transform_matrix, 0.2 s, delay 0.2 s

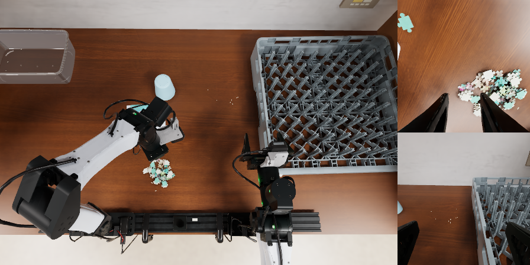R 246 -240 176, 99 5 -9, 5 -100 -2, 94. L 234 80 63, -3 -10 -99, -87 -49 8, 35. Camera 32 -45 885, 30 -1 -95, 0 -100 1
right matrix: 0.090 0.047 0.995 0.246 -0.011 -0.999 0.049 -0.240 0.996 -0.015 -0.090 0.176; gripper: 0.094
left matrix: 0.492 -0.870 -0.030 0.234 -0.867 -0.487 -0.100 0.080 0.073 0.075 -0.994 0.063; gripper: 0.035

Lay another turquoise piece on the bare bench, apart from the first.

right matrix: 0.090 0.048 0.995 0.246 -0.011 -0.999 0.049 -0.240 0.996 -0.016 -0.090 0.176
left matrix: 0.121 -0.989 -0.083 0.202 -0.988 -0.112 -0.102 0.090 0.092 0.094 -0.991 0.066
